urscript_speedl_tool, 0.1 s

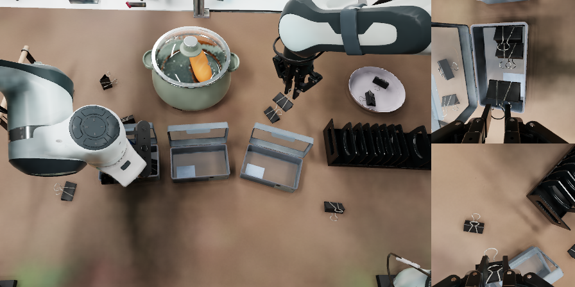R 231 685 506, 10 98 -16, 69 -19 -70, 21. L -237 750 328, -21 94 26, 8 29 -96, 21. Camera 863, 4 89 45, 100 -4 0

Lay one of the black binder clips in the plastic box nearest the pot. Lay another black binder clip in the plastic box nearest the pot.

speedl(in_tool([0.000, 0.004, 0.000, 0.00, 0.00, 0.00]), a=5) # right
rq_move(255) # right
speedl(in_tool([0.026, 0.002, 0.077, 0.00, 0.00, 0.00]), a=5) # left
rq_move(254) # left
